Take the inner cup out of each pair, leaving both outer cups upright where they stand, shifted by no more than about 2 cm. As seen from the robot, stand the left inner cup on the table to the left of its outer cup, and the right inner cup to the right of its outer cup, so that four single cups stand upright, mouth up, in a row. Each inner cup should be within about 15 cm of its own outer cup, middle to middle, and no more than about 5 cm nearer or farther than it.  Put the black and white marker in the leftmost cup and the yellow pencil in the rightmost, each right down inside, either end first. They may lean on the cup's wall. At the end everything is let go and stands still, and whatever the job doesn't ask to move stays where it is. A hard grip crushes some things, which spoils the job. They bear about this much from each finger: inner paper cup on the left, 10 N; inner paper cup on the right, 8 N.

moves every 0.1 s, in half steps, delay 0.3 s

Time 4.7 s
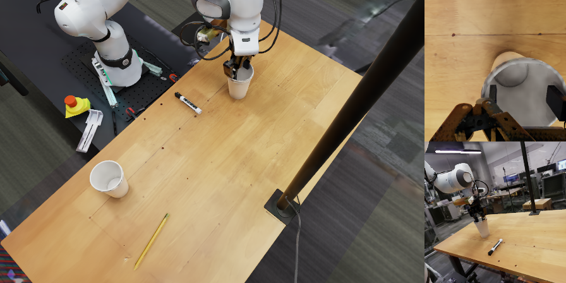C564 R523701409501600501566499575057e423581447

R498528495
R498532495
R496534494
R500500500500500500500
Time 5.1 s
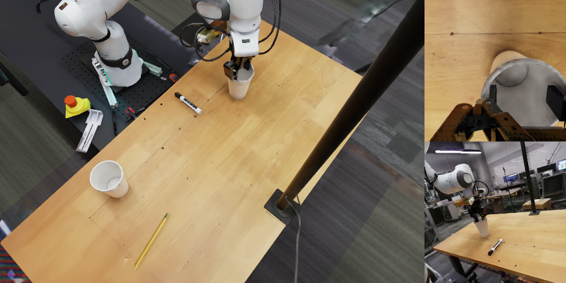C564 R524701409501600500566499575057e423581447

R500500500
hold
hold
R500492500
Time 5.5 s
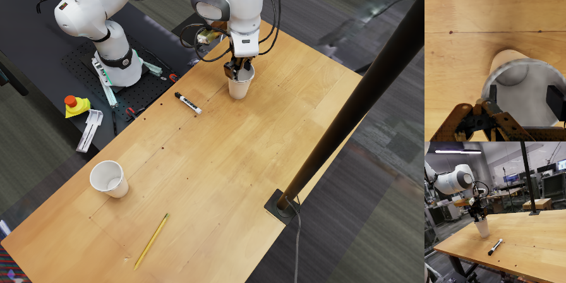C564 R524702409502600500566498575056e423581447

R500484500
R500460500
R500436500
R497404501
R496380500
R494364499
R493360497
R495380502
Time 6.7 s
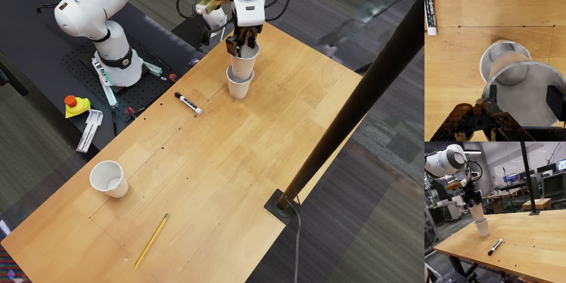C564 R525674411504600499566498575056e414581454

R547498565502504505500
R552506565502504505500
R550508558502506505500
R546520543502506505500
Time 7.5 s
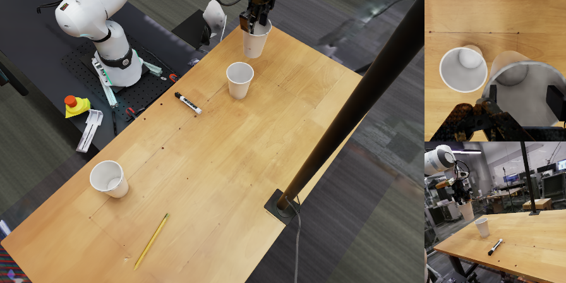C564 R535672428503600501565497576056e418581453

R521520498495504502500
R519516498495504502500
R517514497493504501500
R515514496493504501500
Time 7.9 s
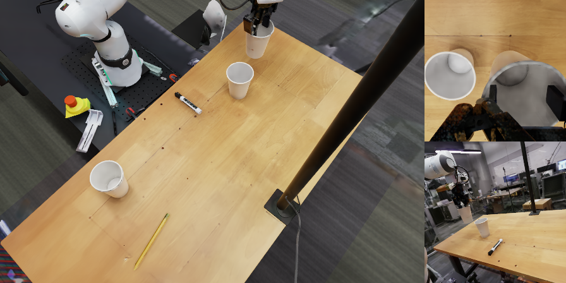C564 R538677431503600503565496576056e421581451

R515516496493504501500
R512512492495504502500
R509510491495504502500
R506506487492504503500
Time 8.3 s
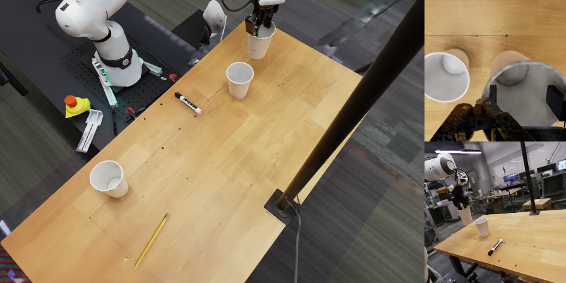C564 R539679432503600503565496576056e423581451

R506504487492504503500
R506502487493504501500
R506502487493504501500
R507500490495504502500
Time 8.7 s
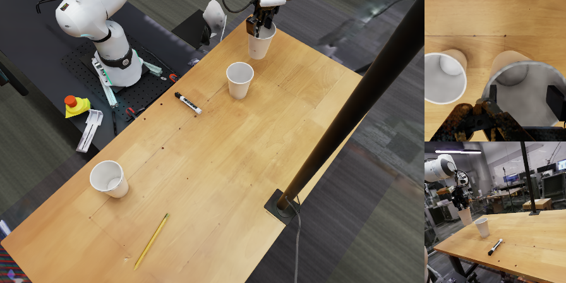C564 R540680433503600503565496576056e423581450

R505500494
R505498498
R503498499
hold
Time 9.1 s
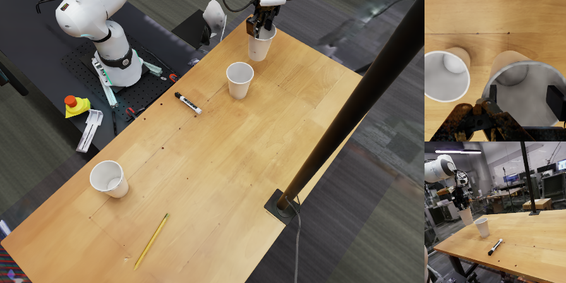C564 R540680432502600500566498575056e424581450

hold
hold
hold
R496500500
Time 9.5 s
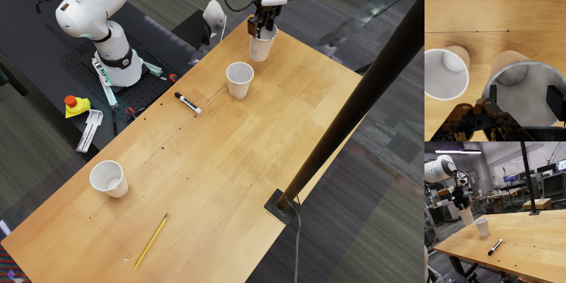C564 R541680431502600500567498575056e425582449

R496500500
hold
hold
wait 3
R500510500
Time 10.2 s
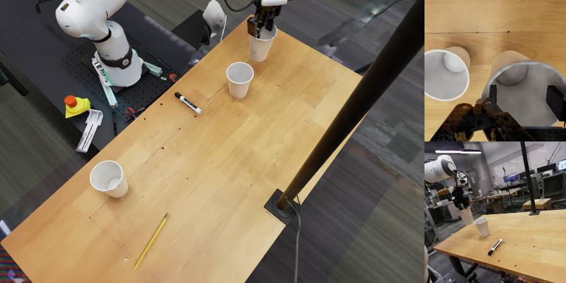C564 R540680431502600500567499575056e425582449

R500520500
R500542500
R500564500499500502500
R501580498
R504582500
R504566502
R504554502501500498500
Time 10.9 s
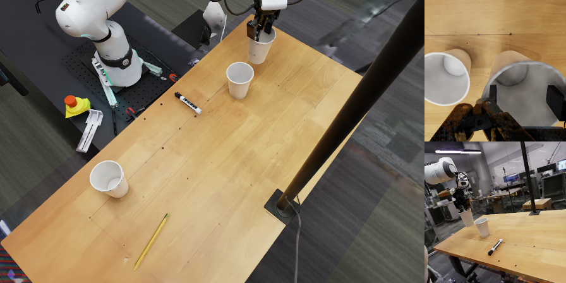C564 R540685431500600500566500575056e426582448

R503544503
R504538502
R504536502
R503532503
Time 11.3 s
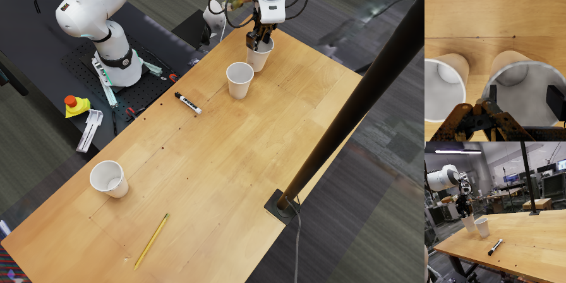C564 R540695431498600501566501575056e431583445

R503530503
R501528503
R501526503
R501524503
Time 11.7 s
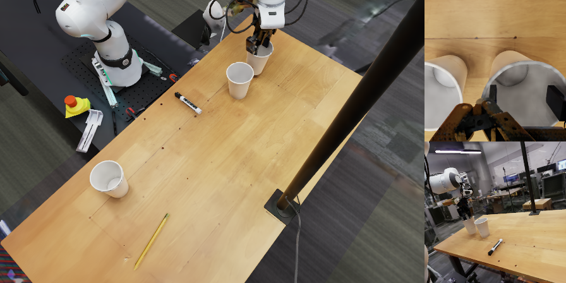C564 R540699431498600501566501575056e433584444

R501520503
R501516503
R501512503
R501510503498500495489
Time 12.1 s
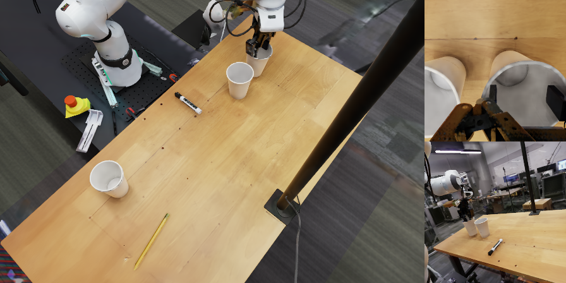C564 R540701431498600501566501575056e434584443

R501508503498500495489
R499506502497500497491
R497504501
hold
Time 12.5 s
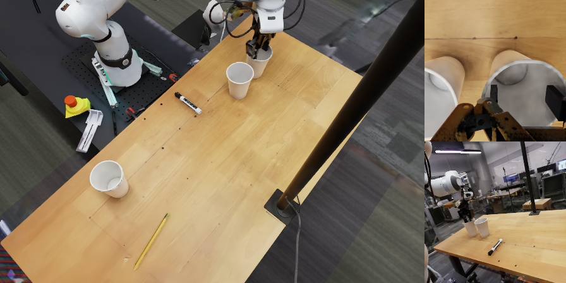C564 R540702431499600501566500575046e434584443

R500500500
R500500500
hold
hold
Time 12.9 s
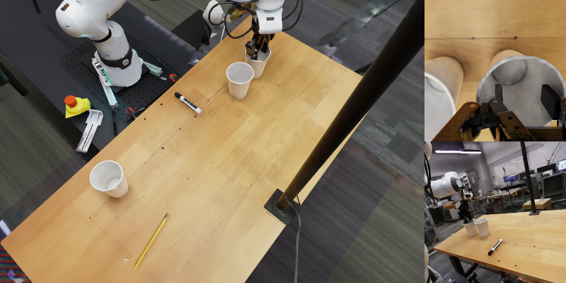C564 R540703432500600500566500575045e434584443

R498484499
R499470497
R487444485
R474420475
R452422456
R438434443
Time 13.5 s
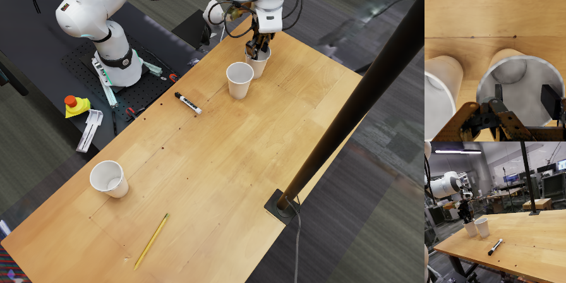C564 R541702431501600499566500575045e432583444

R430450437507498503500
R422468436507498503511
R418478438508498502511
R416482439508498502509
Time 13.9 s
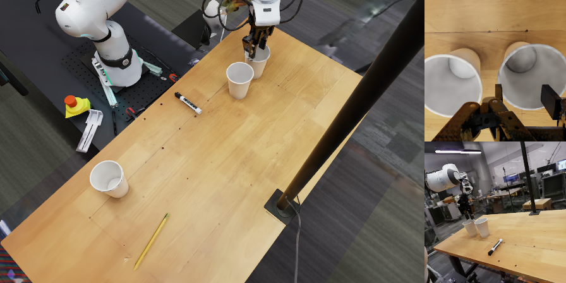C564 R535692423501600497567502574045e426582448

R435486459508498502500
R437484460506496501500
R435484459506496501500
R427484449508496502500
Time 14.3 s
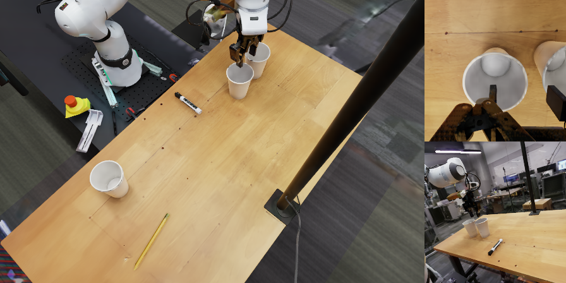C564 R525690413500600497568502574057e419581451

R440486462509498500500
R439486459509498500500
R436486458509498500500
R428486450507496499500
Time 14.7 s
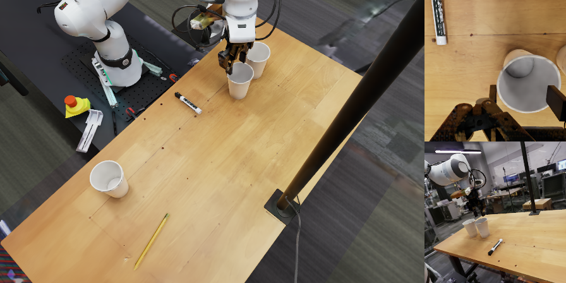C564 R518689406499600497567503574057e415581453

R444486463507496499500
R441486460507496499500
R438486458507496499500
R429486448507496499500
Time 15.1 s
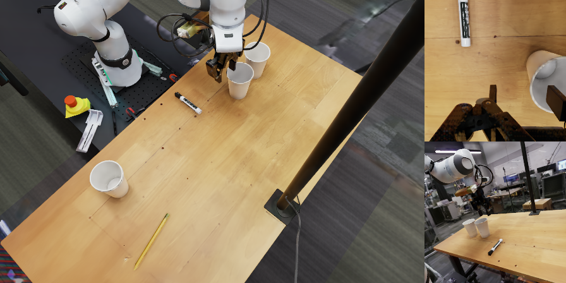C564 R508688396499600497567503574057e411580454

R443488461507498499500
R440488457507496499500
R438490454506496501500
R431488444506496501500
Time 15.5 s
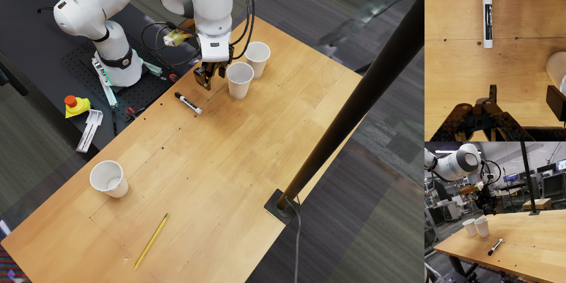C564 R501687390500600497568502574057e409581455

R443490456504496500500
R440490453504496502500
R436490449504494502500
R426490440504494502500
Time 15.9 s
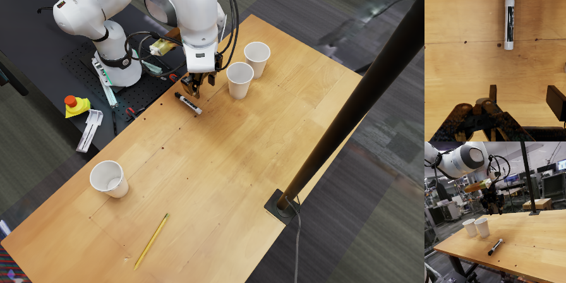C564 R494687382500600499568501573057e407581456

R440490453504496502500
R438490452
R435490450504494502500
R428490441504494502500
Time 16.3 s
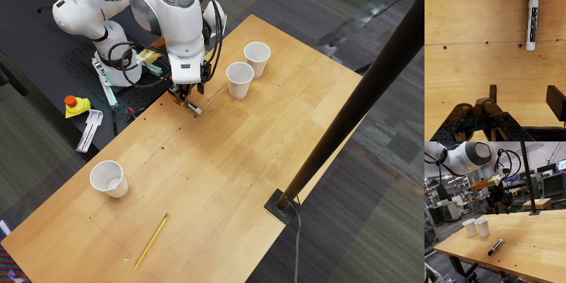C564 R485686373501600499568500573057e406581455

R442490454504494502500
R439490450504496502500
R440490444504494502500
R431490433504494502500
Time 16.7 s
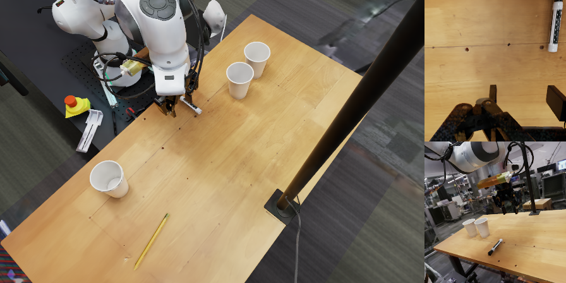C564 R477686366500600499568500573057e405581455

R446490445504496502500
R446492440504496502500
R445494437504496502500
R437496427505494502500
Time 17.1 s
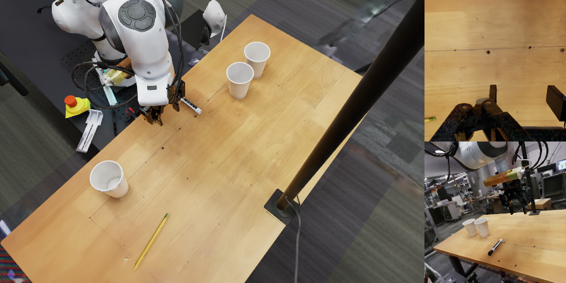C564 R467686358501600498568501573057e404581454

R449496439505494502500
R446498436505496502500
R443498432505496502500
R435498426504494502500
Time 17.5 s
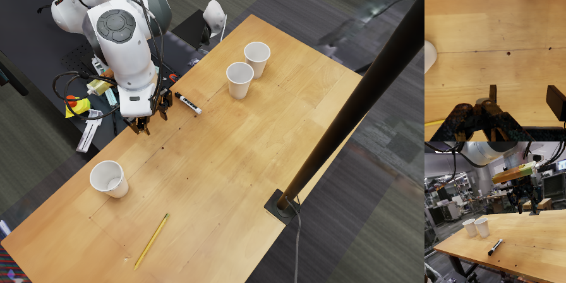C564 R461686351501600498568501573057e405581452

R447498438504494502500
R444500435504494502500
R441502431503496503500
R434502424503496503500
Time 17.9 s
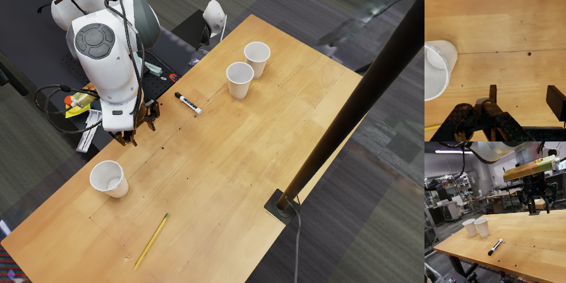C564 R451686342501600499568500573057e406580447

R448502437504496502500
R445506433504494502500
R447508434504494502500
R447508432504496502500
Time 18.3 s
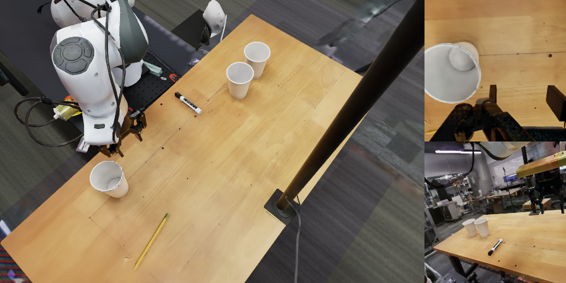C564 R443686334501600499569501573057e407580443

R452508436
R461512445
R471516454503496499500
R476516461503496497500
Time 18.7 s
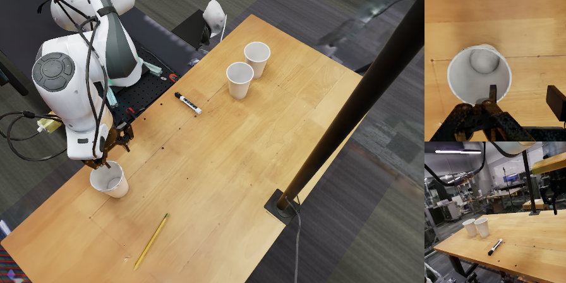C564 R437687328500600499568501573057e409581439

R481516465503496497500
R485512469502496496500
R487510470502496496500
R492512474502496495500
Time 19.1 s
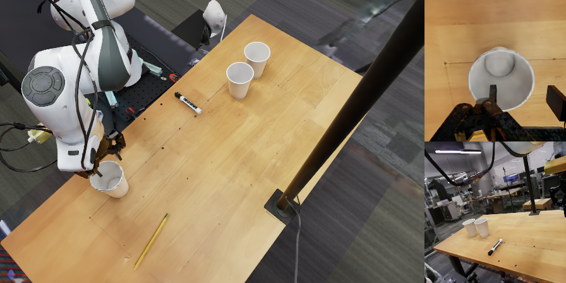C564 R432690323498600500568502573057e410582434

R495516478502496495500
R498516479502498495500
R499512482501498494500
R501506483501498494500
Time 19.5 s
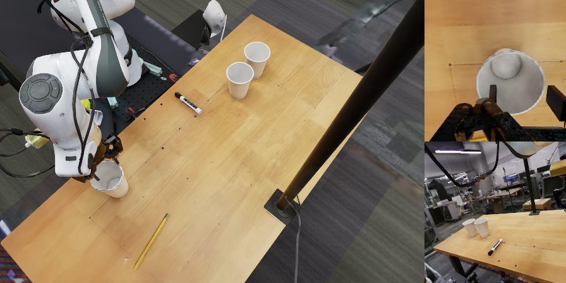C564 R430691322497600500568502574057e411582432

R500502485501498494500
R500500487502498495500
R500500487502498495500
R499500488
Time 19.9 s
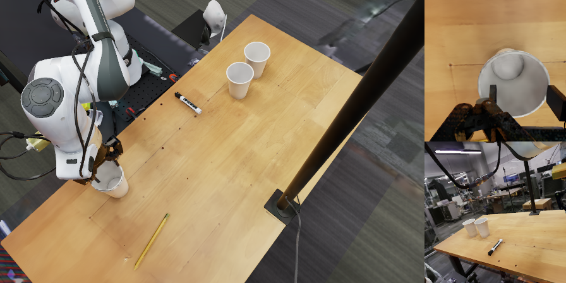C564 R430693321497600500568502574057e412582431

R500500491
R500500496
hold
hold
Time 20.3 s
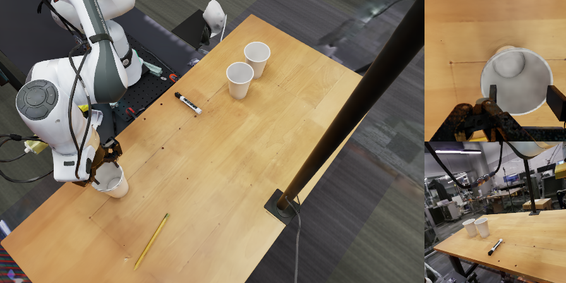C564 R430693320499600500567501574057e412582430

R500498504
R500498504
R500498504
R500500504
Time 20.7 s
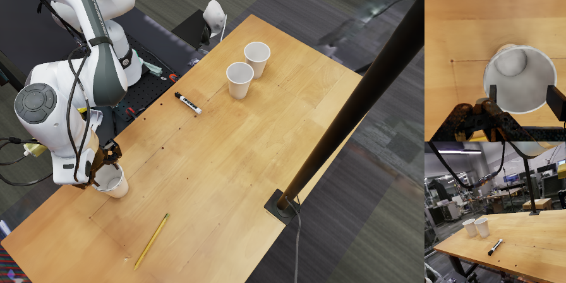C564 R430693319500600500567500574057e412583429

hold
R496500505
R492502507
R493508506
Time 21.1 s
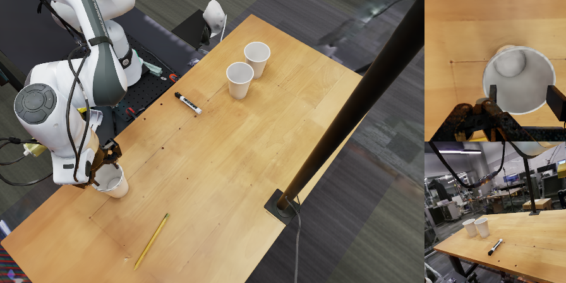C564 R430693319500600501567500574057e412583429

R493514506
R495516506
R495520506
R496524505
R497522503
R498524499
R499526497
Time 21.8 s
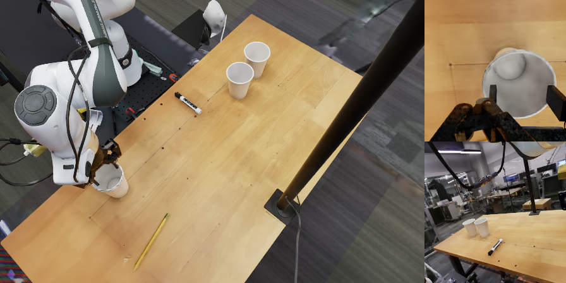C564 R429694320499600502567499574057e413583428

R499524497
R497524497
R497526497
R497522497
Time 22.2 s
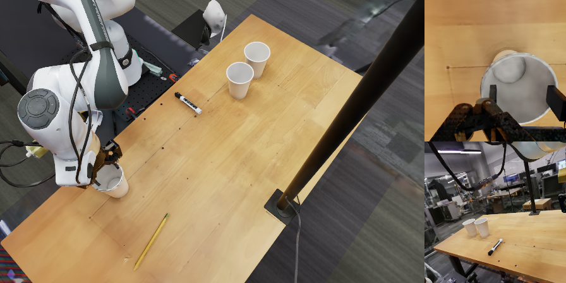C564 R429697320499600503567499574057e413583427

R499524497
R499526497
R499524497
R498524499
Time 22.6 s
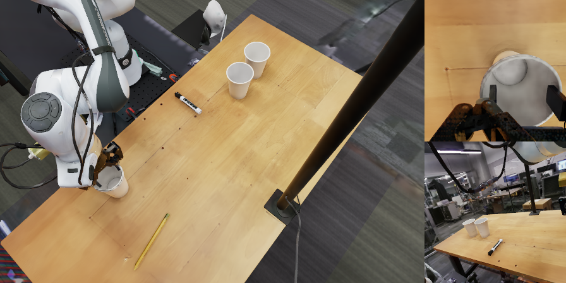C564 R429699320499600503567499574057e414583426

R498524499
R498522499
R498524499
R497530501
